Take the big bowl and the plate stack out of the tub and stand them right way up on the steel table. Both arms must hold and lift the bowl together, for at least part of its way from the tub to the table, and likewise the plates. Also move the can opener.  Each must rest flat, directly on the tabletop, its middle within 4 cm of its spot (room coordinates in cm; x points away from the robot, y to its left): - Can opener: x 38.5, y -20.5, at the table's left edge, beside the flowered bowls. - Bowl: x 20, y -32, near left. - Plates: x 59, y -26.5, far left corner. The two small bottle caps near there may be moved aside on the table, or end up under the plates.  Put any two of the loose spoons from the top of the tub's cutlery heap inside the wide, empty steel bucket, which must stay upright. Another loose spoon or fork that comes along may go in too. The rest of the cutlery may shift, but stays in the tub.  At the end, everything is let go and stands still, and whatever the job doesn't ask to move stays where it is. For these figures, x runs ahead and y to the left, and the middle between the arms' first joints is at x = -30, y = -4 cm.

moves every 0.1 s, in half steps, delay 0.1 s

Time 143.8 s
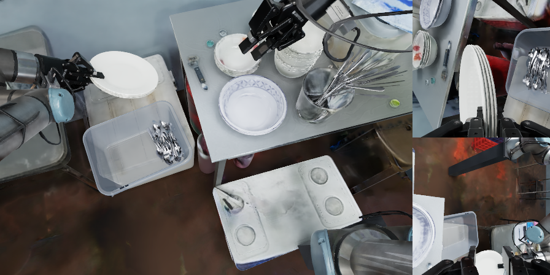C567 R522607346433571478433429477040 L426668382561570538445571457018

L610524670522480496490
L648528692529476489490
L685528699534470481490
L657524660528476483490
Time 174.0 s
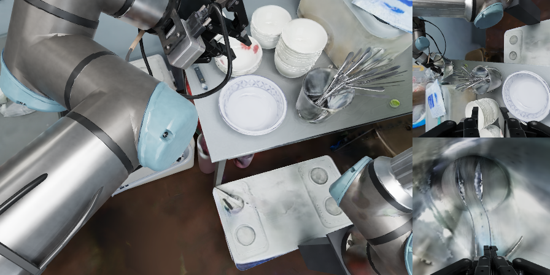C567 R696667395480577561405500468003 L516590334567571522433571478030

hold
hold
hold
R500498500500500500539
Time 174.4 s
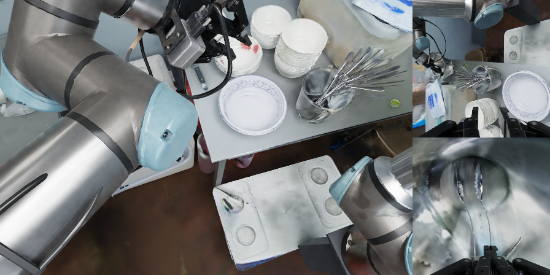C567 R696667395479577561405500468003 L516590334567571522433571478030

R502496500500500500539
R502486496500500500539
R505474492500500500539
R505430474500500498530
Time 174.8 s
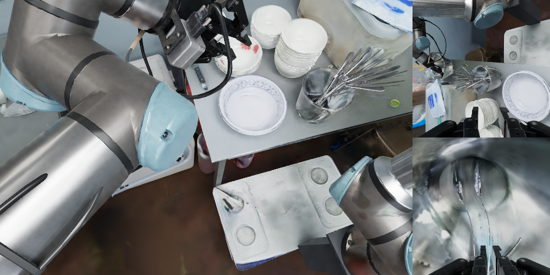C567 R696667395479577561405499468027 L516590334567571522433571478030

R504390458500500498515
R498354443486500495500
R492332435473500489500
R493364449473500491500
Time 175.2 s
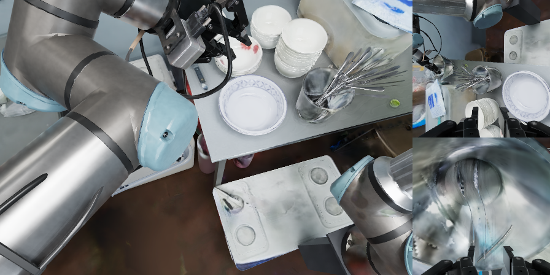C567 R696654390480578559405500468042 L516590334567571522433571478030

R489358447463500486500
R485352444457500486500
R486382456465500488500
R489414467475500491500
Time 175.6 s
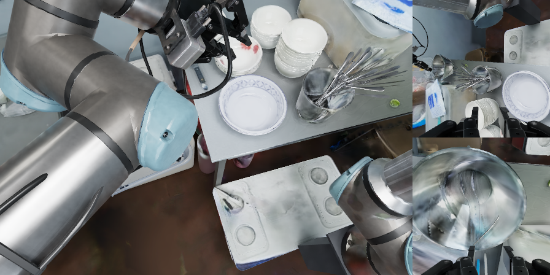C567 R695637383484588546405500468042 L516590334567571522433571478030

R492448481486500495500
R495472491492500497500
R498486496
R500492500
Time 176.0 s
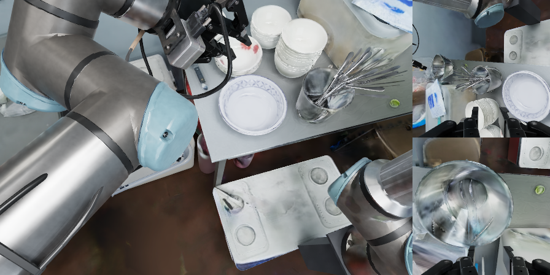C567 R694631381486590540405500468042 L516590334567571522433571478030

R500496500
hold
hold
hold
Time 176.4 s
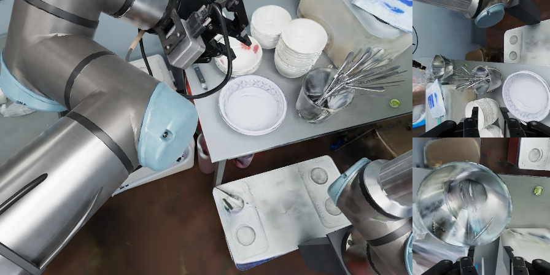C567 R694630381486591540405500468042 L516590334567571522433571478030

hold
hold
hold
hold
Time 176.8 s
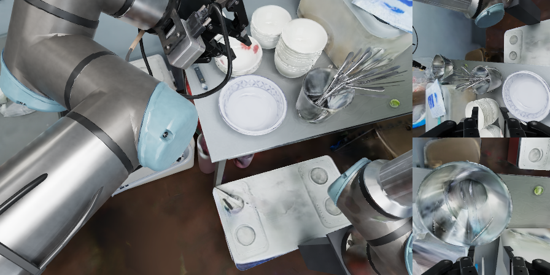C567 R695630381487591540405500468042 L516590334567571522433571478030

hold
hold
hold
hold
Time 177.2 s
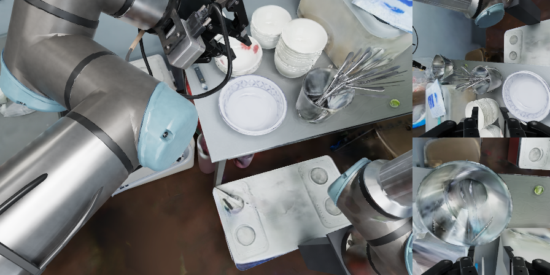C567 R694630381486591540405500468042 L516590334567571522433571478030

hold
hold
hold
hold
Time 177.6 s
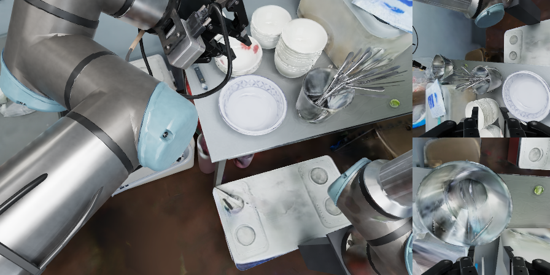C567 R694630381486591540405500468042 L516590334567571522433571478030

done
